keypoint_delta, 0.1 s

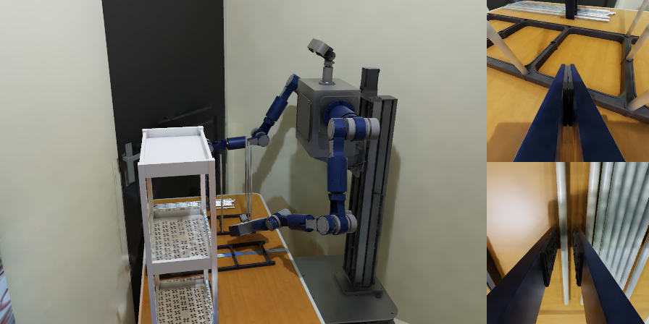R -155 941 1929, 3 100 0, -14 1 99, 16. L -29 924 1681, -44 48 76, 87 1 49, 0. Camera 953, 0 34 94, 100 0 0

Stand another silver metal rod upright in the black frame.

R500500500499500504501500496 L500500500502505498502505498
